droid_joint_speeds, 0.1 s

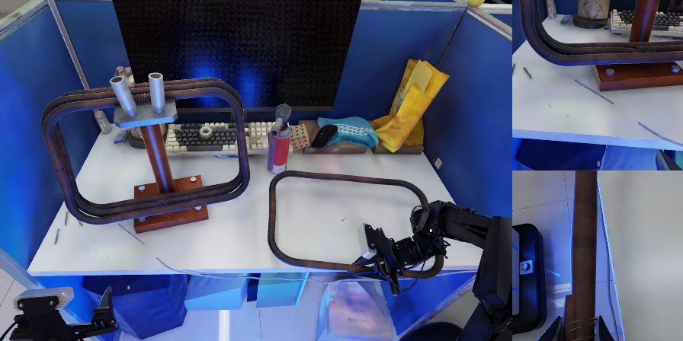R joints -21 109 67 -62 -45 -106, 306 -291 50, 7 71 -70, 98 -18 -9, 19. L joints -8 10 4 -8 -7 -4, 247 292 138, 97 -2 -25, 0 -100 5, 88. Camera -3 2 719, 69 -8 -72, -8 -100 4

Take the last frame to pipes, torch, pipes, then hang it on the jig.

[-0.01, -0.02, -0.03, 0.04, 0.00, 0.02, 1.00, 0.00, 0.00, 0.00, 0.00, 0.00, 0.00, 0.00]
